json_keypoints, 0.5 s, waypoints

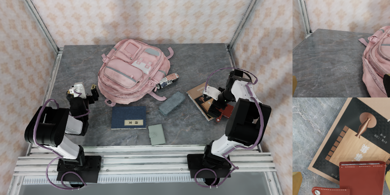R 271 -365 70, 14 17 -98, 87 -50 4, 96. L 361 312 121, 97 16 -17, 17 -98 3, 97. Camera -176 -11 957, 49 0 -87, -2 -100 -1
{"right": {"points": [254.7, -385.4, 187.3, 220.9, -336.1, 68.2, 321.6, -393.8, 72.3]}, "left": {"points": [244.7, 293.1, 141.7, 371.3, 254.7, 122.6, 351.3, 370.3, 118.7]}}

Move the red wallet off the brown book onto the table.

{"right": {"points": [275.2, -426.8, 175.8, 238.7, -371.2, 60.1, 340.7, -428.4, 59.5]}, "left": {"points": [244.8, 293.1, 141.8, 371.3, 254.7, 122.8, 351.3, 370.3, 118.9]}}
